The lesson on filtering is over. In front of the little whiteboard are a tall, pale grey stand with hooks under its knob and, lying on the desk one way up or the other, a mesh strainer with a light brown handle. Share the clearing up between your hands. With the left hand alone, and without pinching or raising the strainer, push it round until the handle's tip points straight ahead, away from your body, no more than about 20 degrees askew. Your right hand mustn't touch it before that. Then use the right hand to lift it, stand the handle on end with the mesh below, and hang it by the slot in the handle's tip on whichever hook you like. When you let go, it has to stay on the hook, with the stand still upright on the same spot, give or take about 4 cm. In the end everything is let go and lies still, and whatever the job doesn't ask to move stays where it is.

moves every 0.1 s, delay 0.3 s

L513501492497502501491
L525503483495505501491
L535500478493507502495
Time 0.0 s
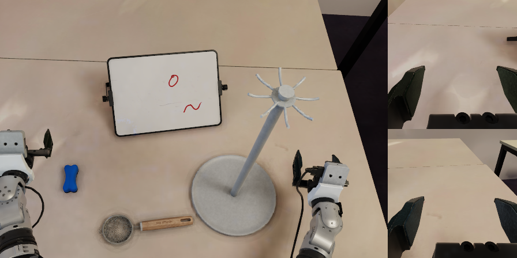C559 R594702359508511599600502491082e566688275 L427704368492525597600499508082e447688280

L538497479494508501490
L539498478493508501490
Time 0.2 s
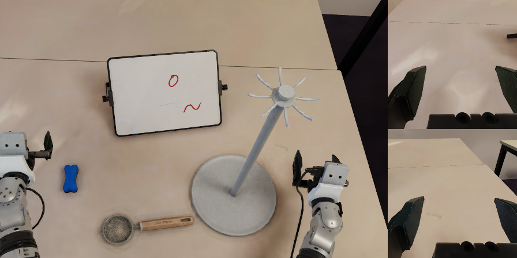C559 R594702359508511599600502491082e566688275 L427705367492526596600500508079e447689279

L538501477492507501494
L537502476492507501490
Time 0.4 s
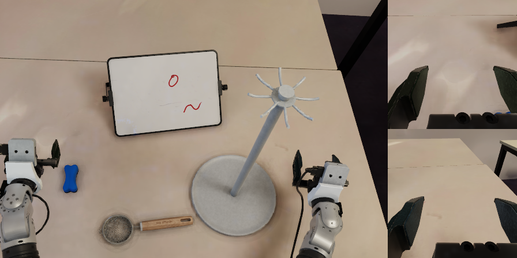C559 R594702359508511599600502491082e566688275 L435706362497531595600502503072e447695273

L537504476492507501490
L536505475492507501494
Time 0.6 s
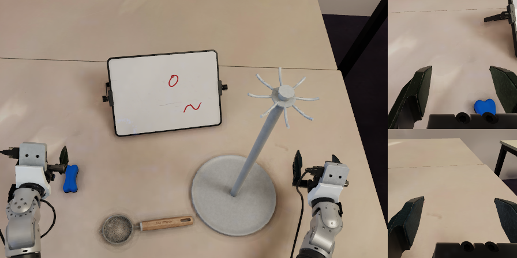C559 R594702359508511599600502491082e566688275 L441705358501535594600503498065e448697270

L537505475492507502489
L536506475491507502490
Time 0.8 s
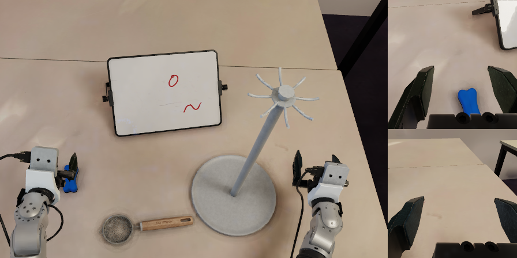C559 R594702359508511599600502491082e566688275 L448705354504539592600503494059e448699268

L536507474491507502495
L535509473490507501490
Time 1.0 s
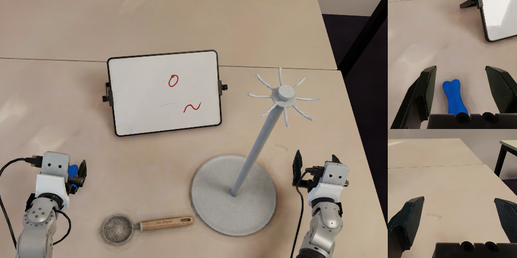C559 R594702359508511599600502491082e566688275 L454706350508543590599504490054e449700266

L535509473490507501490
L535509473490507502494
